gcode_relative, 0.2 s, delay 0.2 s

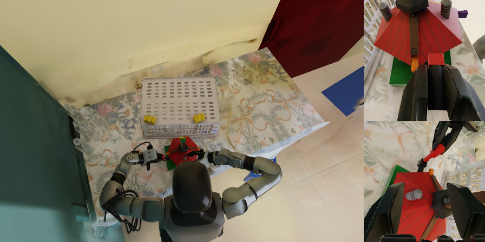R 216 -8 195, 12 82 -55, 77 28 58, 43. L 248 125 143, 15 -83 -53, -99 -12 -9, 14. Camera -43 47 1163, 43 -3 -90, -6 -100 0

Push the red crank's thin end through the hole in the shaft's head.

T1 G91 G1 X0.0 Y0.0 Z0.0 A0.0 B0.0 C0.0 S43.5
T2 G91 G1 X0.6 Y0.1 Z-0.2 A0.1 B-0.3 C-0.2 S0.0
